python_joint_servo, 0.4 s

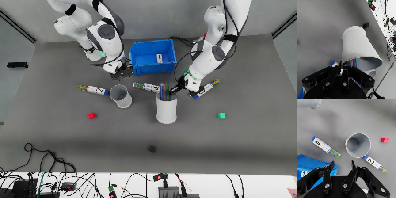R joints 27 1 15 -122 -3 121 24, 394 -157 244, 2 -3 -100, 37 -93 3, 66. L joints -16 6 -17 -126 -28 148 -45, 506 158 225, 12 -41 -90, 53 -74 41, 9. Camera 801 35 941, -34 -4 -94, 0 100 -4
right.servo_j([0.480, 0.024, 0.267, -2.121, -0.046, 2.119, 0.427])
right.gripper.move(0.066)
left.servo_j([-0.271, 0.103, -0.296, -2.196, -0.486, 2.583, -0.783])
left.gripper.move(0.009)

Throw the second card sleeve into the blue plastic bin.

right.servo_j([0.395, -0.062, 0.193, -2.250, 0.009, 2.176, 0.907])
left.gripper.move(0.000)
